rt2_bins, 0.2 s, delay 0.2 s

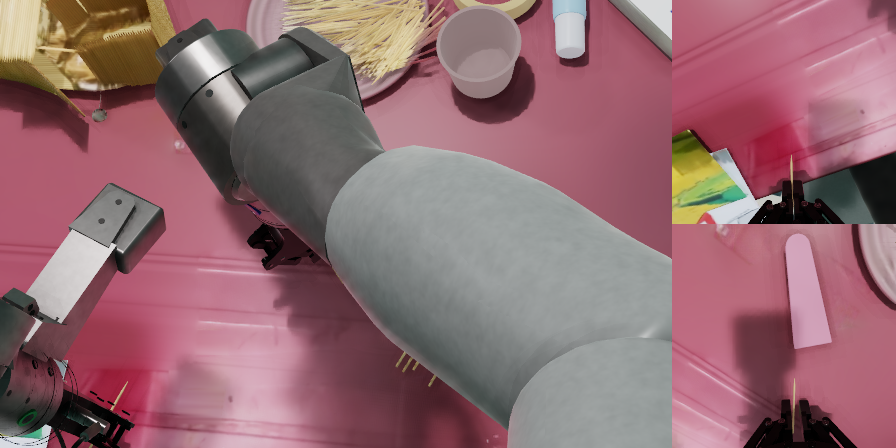R 406 -33 11, 0 1 -100, 57 -82 -1, 8. L 259 121 35, 0 0 -100, -42 -91 0, 1. Camera 148 -203 862, 30 17 -94, 6 -98 -17

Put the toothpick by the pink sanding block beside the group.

0 128 128 128 127 127 128 255 128 128 128 128 128 128 255
